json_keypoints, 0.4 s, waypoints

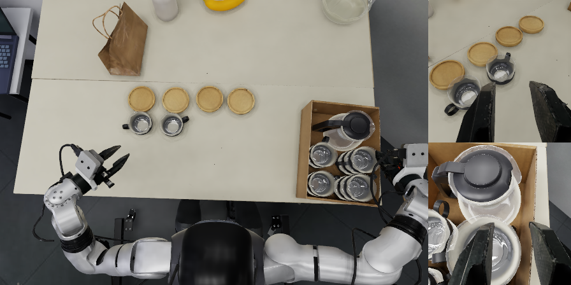R 256 -440 170, 71 6 -70, 7 -100 -1, 26. L 232 251 213, 69 -58 -43, -64 -77 1, 26. Camera 142 1 896, 18 2 -98, 3 -100 -1
{"right": {"points": [170.8, -446.6, 253.8, 254.9, -417.3, 170.2, 258.0, -462.7, 169.8]}, "left": {"points": [149.7, 320.5, 265.0, 217.5, 233.1, 213.2, 247.1, 268.6, 212.6]}}

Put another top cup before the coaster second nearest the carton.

{"right": {"points": [167.6, -456.5, 212.8, 249.1, -423.2, 127.9, 254.6, -470.2, 128.0]}, "left": {"points": [149.7, 320.7, 265.0, 217.4, 233.1, 213.1, 247.2, 268.9, 212.6]}}
